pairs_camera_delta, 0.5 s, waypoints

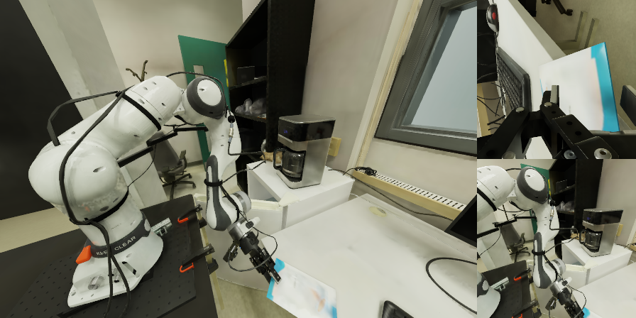R 124 420 461, 60 65 -46, -22 69 69, 61. Camera 642, -7 -90 -42

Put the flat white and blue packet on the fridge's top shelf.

position x=+11 y=+19 z=-1 rotation rx=-3.4 ry=+0.8 rz=-3.0 grip=-1
